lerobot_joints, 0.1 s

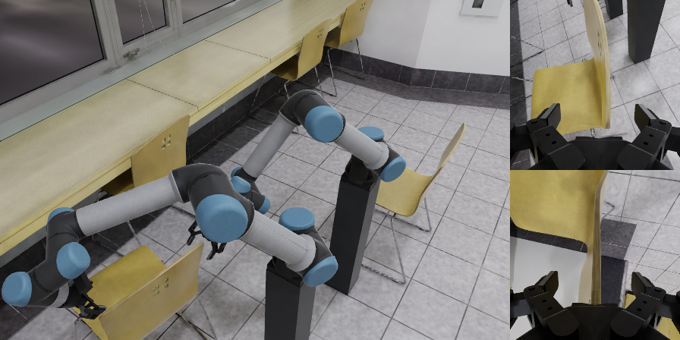R joints -125 -40 94 -185 -76 144, 305 454 27, 18 66 -73, -97 0 -24, 85. L joints -126 -47 58 -71 -112 172, 354 844 166, 2 -60 -80, -92 30 -25, 85. Camera -466 1230 1249, 44 -65 -62, -83 -56 0
{"right_j1.pos": -125.4, "right_j2.pos": -40.1, "right_j3.pos": 93.8, "right_j4.pos": -185.3, "right_j5.pos": -76.2, "right_j6.pos": 144.2, "right_grip.pos": 100, "left_j1.pos": -126.5, "left_j2.pos": -46.8, "left_j3.pos": 58.1, "left_j4.pos": -71.1, "left_j5.pos": -112.0, "left_j6.pos": 172.2, "left_grip.pos": 100}

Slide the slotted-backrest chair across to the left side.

{"right_j1.pos": -125.4, "right_j2.pos": -39.9, "right_j3.pos": 93.5, "right_j4.pos": -185.2, "right_j5.pos": -76.2, "right_j6.pos": 144.1, "right_grip.pos": 95, "left_j1.pos": -126.5, "left_j2.pos": -46.8, "left_j3.pos": 58.1, "left_j4.pos": -71.1, "left_j5.pos": -112.0, "left_j6.pos": 172.2, "left_grip.pos": 100}
